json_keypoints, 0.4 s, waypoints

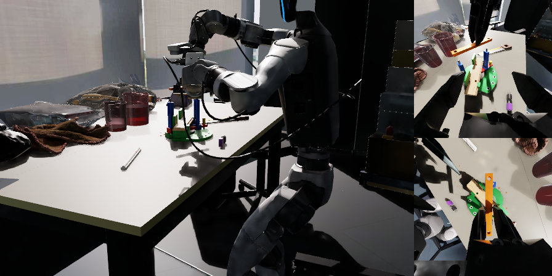R 352 23 169, 12 35 -93, 93 -37 -2, 13. L 283 93 152, 44 -83 -35, -88 -47 0, 81. Camera -254 1065 312, 44 -86 -26, -89 -46 0
{"right": {"points": [337.1, -19.5, 280.1, 336.4, 28.6, 169.0, 366.6, 16.4, 168.3]}, "left": {"points": [230.5, 192.0, 194.5, 238.3, 69.1, 152.2, 327.7, 116.2, 152.4]}}

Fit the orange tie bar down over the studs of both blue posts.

{"right": {"points": [342.1, -23.0, 258.2, 350.6, 22.6, 147.1, 368.9, 14.5, 147.0]}, "left": {"points": [229.3, 190.0, 193.6, 236.9, 67.0, 151.7, 326.3, 114.0, 151.5]}}
